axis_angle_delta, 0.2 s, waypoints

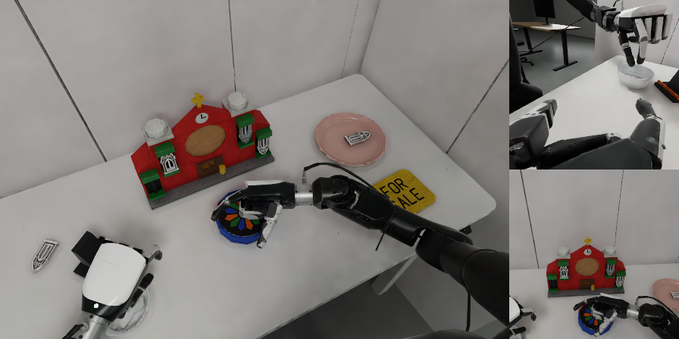R 424 10 102, -52 83 -17, 84 54 5, 99, tips -14 89 178, -11 213 175, -9 118 108, -35 125 113, -59 129 105. L 427 194 105, 35 -36 -86, 51 -70 50, 29, tips 8 124 180, 8 176 179, 12 122 112, 39 125 116, 64 129 106. Camera 92 140 789, 53 -28 -80, -46 -89 0

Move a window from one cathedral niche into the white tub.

right position: -0.7 -2.4 -1.5; rotation: -0.79 -0.61 0.10 12.3; gripper: 9.8; thumb: 0.0 0.0 0.0; index: 0.0 -0.1 0.0
left position: 3.5 -6.3 1.0; rotation: 0.30 -0.81 -0.51 10.3; gripper: 4.3; thumb: 0.0 -0.2 0.1; index: 0.0 0.2 0.0
